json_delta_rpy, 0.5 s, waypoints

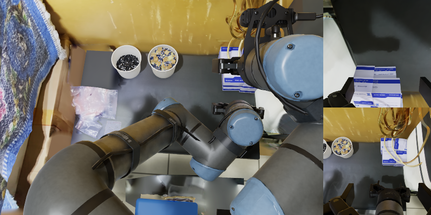R 371 -143 442, 46 0 -89, 4 -100 2, 88. L 389 -188 125, 46 -11 -88, 7 99 -9, 87. Camera 69 -3 1028, 32 5 -95, 8 -100 -3

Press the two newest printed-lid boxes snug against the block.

{"left": {"position": {"x": 88.0, "y": -29.1, "z": -72.9}, "rotation": {"roll": -2.2, "pitch": 0.2, "yaw": 6.7}, "grip": 0.99}}
